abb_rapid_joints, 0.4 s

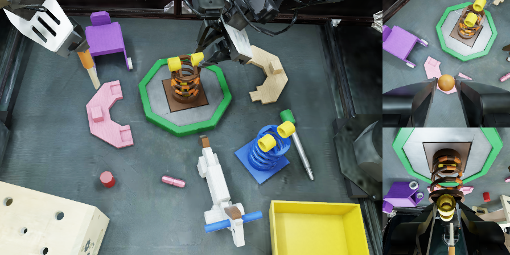R joints -38 5 21 -134 -46 100, 175 -52 143, -16 62 -77, -97 -26 -1, 28. L joints 7 -22 20 18 68 -41, 100 160 271, 33 -36 -87, -72 -70 2, 19. Camera -261 -11 699, 44 -4 -90, 1 -100 5
T_ROB_R: MoveAbsJ [-37.6,5.1,21.5,-134.2,-45.6,100.3], vmax, fine, tool0;
T_ROB_R: g_MoveTo 27.7;
T_ROB_L: MoveAbsJ [7.3,-22.2,20.0,18.0,68.3,-40.7], vmax, fine, tool0;
T_ROB_L: g_MoveTo 19.1;

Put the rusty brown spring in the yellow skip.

T_ROB_R: MoveAbsJ [-37.6,4.3,20.7,-135.4,-46.9,102.0], vmax, fine, tool0;
T_ROB_R: g_MoveTo 0.0;
T_ROB_L: g_MoveTo 0.0;
